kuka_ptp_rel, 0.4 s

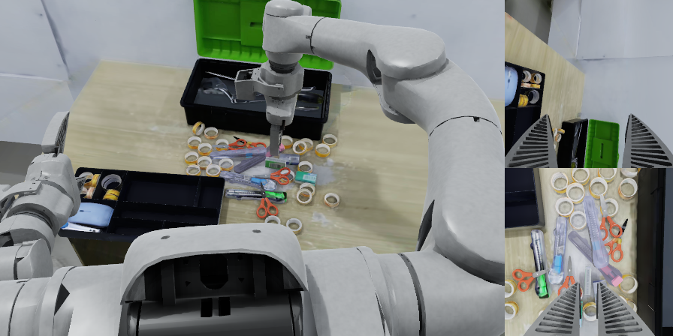R joints 5 -18 -105 -60 28 -54 64, 607 -128 76, 1 2 -100, 96 -27 1, 25. L joints 126 -12 -10 -167 -96 12 56, 440 266 277, 93 3 -36, 36 2 93, 119. Camera -169 -13 903, 65 -5 -76, -8 -100 0

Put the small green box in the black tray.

R: PTP_REL {A1 -2.72, A2 -0.39, A3 0.91, A4 -0.28, A5 0.32, A6 0.07, A7 -3.32}
R: GRIP(24.7)
